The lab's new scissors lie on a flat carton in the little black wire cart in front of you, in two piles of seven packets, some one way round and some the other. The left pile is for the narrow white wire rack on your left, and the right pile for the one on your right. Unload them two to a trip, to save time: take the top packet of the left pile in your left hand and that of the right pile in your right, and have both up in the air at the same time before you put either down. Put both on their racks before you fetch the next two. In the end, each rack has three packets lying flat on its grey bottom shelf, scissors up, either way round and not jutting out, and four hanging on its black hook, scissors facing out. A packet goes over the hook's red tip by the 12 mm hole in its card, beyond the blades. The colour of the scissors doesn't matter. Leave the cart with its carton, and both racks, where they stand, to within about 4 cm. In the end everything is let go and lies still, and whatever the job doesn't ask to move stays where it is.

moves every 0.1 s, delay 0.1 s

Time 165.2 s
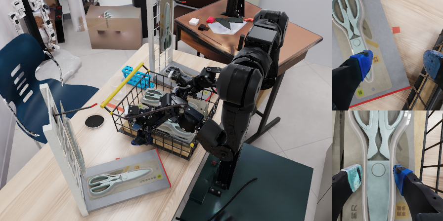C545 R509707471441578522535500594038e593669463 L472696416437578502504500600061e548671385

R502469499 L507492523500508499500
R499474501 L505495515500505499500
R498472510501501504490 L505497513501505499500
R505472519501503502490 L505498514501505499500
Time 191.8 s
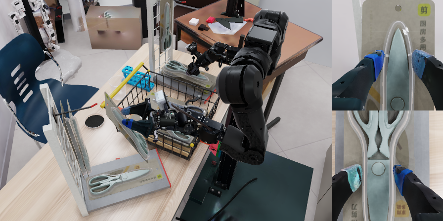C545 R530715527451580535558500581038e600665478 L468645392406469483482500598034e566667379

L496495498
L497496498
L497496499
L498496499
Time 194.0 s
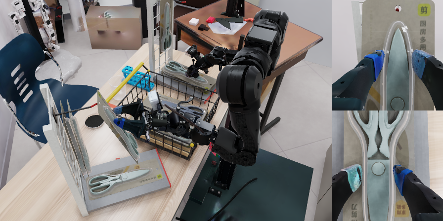C545 R530719529449577539559498581038e599665478 L463643391408465483482501598034e560669379

R500501499500500500522 L492504498
R501501498499500499514 L490506497
R502486496499500499509 L489507496500499500490
R502472494 L489506496500499502490
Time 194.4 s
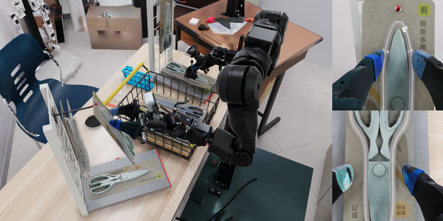C545 R529718529449577538559498581061e599665478 L460644390408465483482501598034e558669379

R501474495 L492504498
R499481487500499500500 L491503497500498504490
R494483477 L488502497499497507490
R489480474499498499500 L486504496499497507490
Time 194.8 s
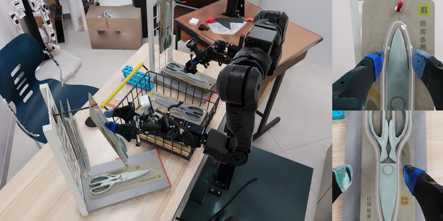C545 R527707526448576539558498581062e601665477 L456644389410460482480500598034e554670381

R487482471499498499500 L486504496498496507490
R485484470499498499500 L485503495498496508490
R486487472498497500500 L486503496499497507490
R484486472499497501500 L486503496499497507490
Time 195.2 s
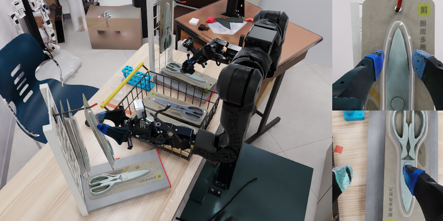C545 R523700515448577537556498583062e599666476 L451645388416449479476501597034e546671384

R485487471499498500500 L487503496499496507490
R486490473 L489503496499497505490
R485491474499498500500 L490504497499498504490
R484492471499498499500 L491503497499498504490
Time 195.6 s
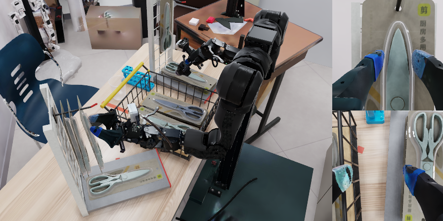C545 R517695506447577535554498584062e596667474 L447646387422441477472500596034e540671387

R487495476498497500500 L493502498
R487497477 L495503498500499501490
R486499473499498499500 L496502498500499502490
R482502465498496499500 L497501498
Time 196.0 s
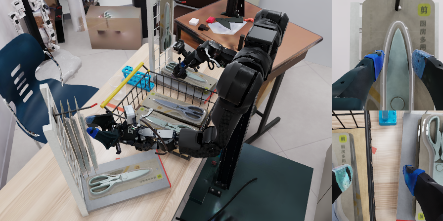C545 R512693497446577534551498586062e591669472 L444646386425438477470500595034e536670389

R484505469498497499500 L498502499
R487511472498498498500
R488513475498498498500
R490515478
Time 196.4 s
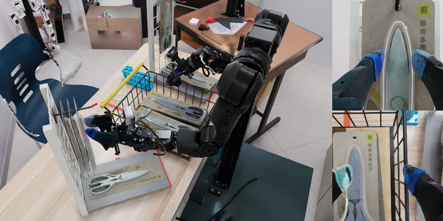C545 R505694486445578530548500588062e586670468 L444647386426437476470500595034e535670389

R491516481499498499500
R493517483
R495515486
R497511490
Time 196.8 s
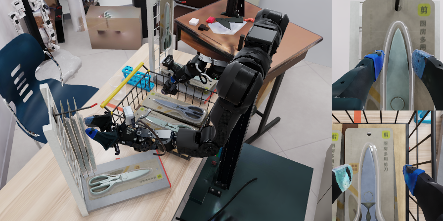C545 R502699480444578528546500589062e583670465 L444647386426437476470500595034e535670389

R498509492
R498509493e497500501
R498509493e497500502
R498509494
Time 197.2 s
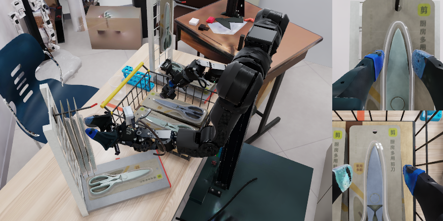C545 R500701477444578528546500589062e582670464 L444647386426437476470500595034e535670389

R499509495
R500508494
R500507494
R499507494
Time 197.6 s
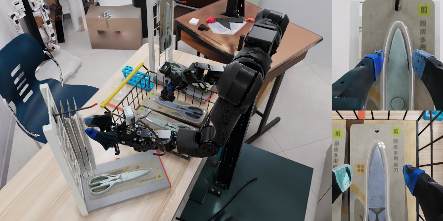C545 R499704476445578529546500589062e582670464 L444647386426437476470500595034e535670389

R500506496
R501504496
R501503497
R501503497
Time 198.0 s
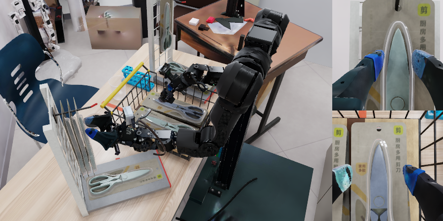C545 R499705476445578529546499589062e581670463 L444647386426437476470500595034e535670389

R501503497
R501503497
R501502498
R501501499
hold
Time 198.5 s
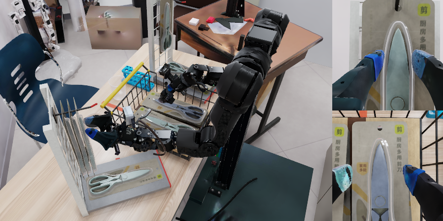C545 R499705475445578529546500589062e581670463 L444647386426437476470500595034e534670389

L500500500500500500514
L500500500500500500514
L501500500500500500526
L502501500500500500517
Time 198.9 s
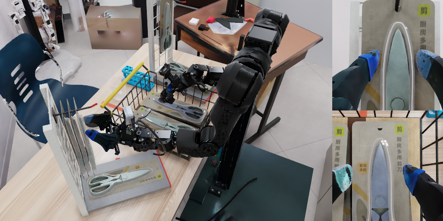C545 R499705475445579529546500589062e581670463 L444646386426437476470500595049e535670389

L512502505500501499509
L522503509
R499510499 L523509513500502494500
R498520499500499500500 L519512515500503492500
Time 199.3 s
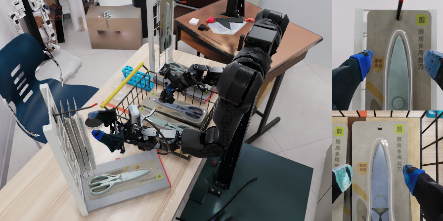C545 R499705475445578528546500589062e581670463 L449646387426437477470500596061e539671389

R499524500 L515514517499505490500
R500521501 L512517518499505488500
R501515501500500499495 L511518519499505487500
R501511501499500499495 L511519520499506486500
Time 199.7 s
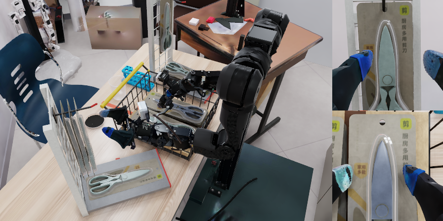C545 R498712474445578528545500589061e581670462 L454651394417447482476505597061e548671387

R501506501500500500476 L511519520499507486500
R502504502500500499479e500500506 L510519519499506486500
R503505502500500499466e500500507 L510519519499506487500
R502505500500499499476 L510519519499506487500
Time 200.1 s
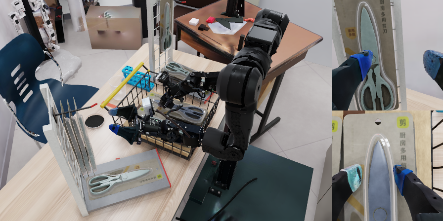C545 R497714475444578528546501589037e581670462 L458657402408463491486510598061e555671385

R502501499500499499479 L511519519499506486500
R502498499500500498479 L511519520499506486500
R502483499499500498479 L511518520499506486500
R501469500 L511519520499506487500
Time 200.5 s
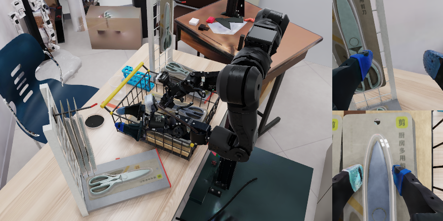C545 R498713474445579527545501589035e581670463 L461664409402480499496514599061e559670384

R498473502 L508512513499504492500
R495468506503500504490 L507512510499503492500
R500466505502500502490 L508512511499504491500
R498457506502500504490 L509514515499505491500
